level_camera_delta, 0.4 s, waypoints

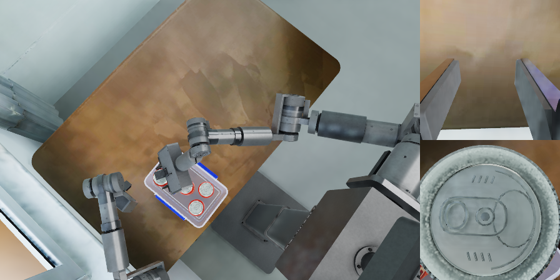R -175 1077 81, -49 85 -18, -35 0 94, 66. L -324 1165 15, 7 100 -6, 79 -10 -60, 33. Camera 1316, 0 98 20, 100 0 0

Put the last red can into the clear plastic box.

R492500489500499500459 L503499503500500500499
